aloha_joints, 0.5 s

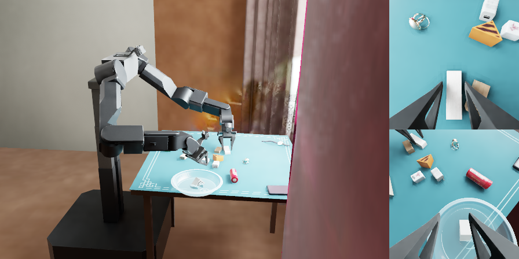R joints -20 51 32 -90 -52 25 47, 436 -288 95, 44 42 -79, 70 -72 0, 55. L joints 52 -7 -41 34 11 -64 -33, 550 41 25, 7 -50 -86, -99 -14 0, 43. Camera 548 -1832 816, -9 94 -34, 100 10 0
[0.913, -0.127, -0.709, 0.587, 0.198, -1.122, -0.573, 0.43, -0.355, 0.896, 0.551, -1.577, -0.904, 0.435, 0.824, 0.55]

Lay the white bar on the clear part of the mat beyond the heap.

[0.915, -0.120, -0.727, 0.558, 0.170, -1.112, -0.527, 0.44, -0.355, 0.896, 0.551, -1.577, -0.904, 0.435, 0.824, 0.57]
